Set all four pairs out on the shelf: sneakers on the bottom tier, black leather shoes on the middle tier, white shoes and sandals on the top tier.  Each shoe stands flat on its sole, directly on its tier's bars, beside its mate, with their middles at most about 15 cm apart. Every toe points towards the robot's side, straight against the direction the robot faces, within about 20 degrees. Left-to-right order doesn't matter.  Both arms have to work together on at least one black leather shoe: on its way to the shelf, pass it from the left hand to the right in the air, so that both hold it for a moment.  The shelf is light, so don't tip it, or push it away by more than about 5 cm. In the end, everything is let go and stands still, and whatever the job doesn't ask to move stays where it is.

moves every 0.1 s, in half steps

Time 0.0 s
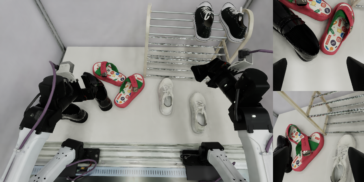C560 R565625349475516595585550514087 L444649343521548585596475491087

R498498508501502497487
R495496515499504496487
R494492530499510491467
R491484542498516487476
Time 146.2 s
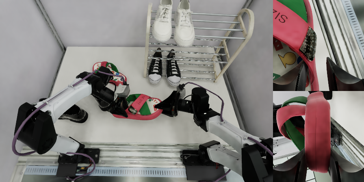C560 R523675330411528535525596485028 L491671321583542463471477407025

R499494496
R499494496
R501496497 L496494501498500504500
R501496497 L491490504499500506500
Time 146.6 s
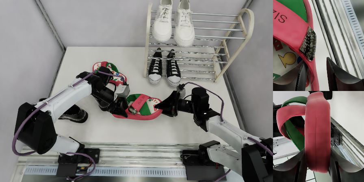C560 R523674330411528535524596486028 L491671321583542463470477407025

R501496497 L482482509501500509500
L476478514503502512500
L468476516504502517500
L461478516503502522500
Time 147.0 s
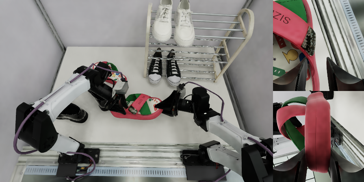C560 R523674330410527535524596487028 L489665322582544463469479407025

R512494500500504500490 L452484522501496531500
R524488501500508500490 L448490530501490538500
R546474501500516500490 L450500540499478542506
R561466498501522502490 L454506547497468543506
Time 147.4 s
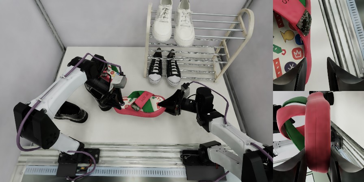C560 R528671332414527543523596487028 L484660327578554468476478405029

R570460494499526503490 L462512551493460540509
R573460491496526505490 L465512556494454538505
R557472484492518505490 L473510554496460531500
R554470484492520505490 L478506558499458527500
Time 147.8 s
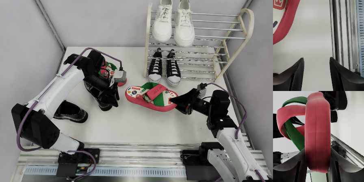C560 R540665334423524559520597487028 L480661331574563476493471405035

R554460484493522507490 L481500563502456525500
R548454485497520507490 L483500561504458521500
R549440484502524506490 L482500567507454522508
R548436483502526506490 L482498571507450522508
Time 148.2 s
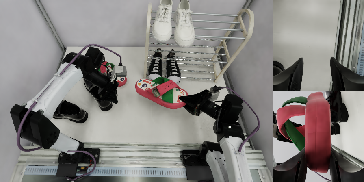C560 R551659333435522573516598485028 L478661336571570487513469406040

R537450483500520507490 L484496563508456519506
R539450484500526507490 L486492569509452518505
R538450482498528508490 L483492573510448519505
R543442481498536508490 L483492580512440521507
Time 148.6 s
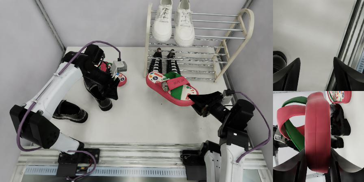C560 R560653332450520584514598485028 L477661342566575499533470411047

R548436483498544508490 L484490585513438523500
R544444483494544509490 L488492587514436522507
R545452485492548510490 L489492589515434523505
R547456488490552511490 L493498588515434523507
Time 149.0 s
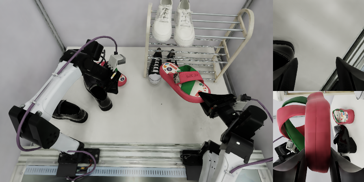C560 R568645330471518594510598484028 L474660350556581516557476422055

R549458487492554510490 L495500587515434523500
R552456488496554508490 L496504589517432522506
R556452490496556505490 L495502587519432521500
R555446493500554500490 L495500587519432518505
